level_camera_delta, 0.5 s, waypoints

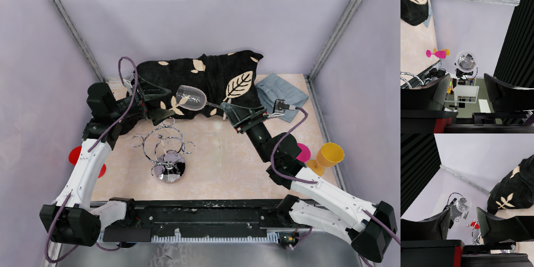R 66 554 409, -47 -32 82, 19 87 45, 67. L -117 555 433, 90 4 43, 1 -100 7, 88. Camera 959, -3 87 50, 100 3 0

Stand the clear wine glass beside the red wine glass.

R501493499501500501483 L500492500506500500501
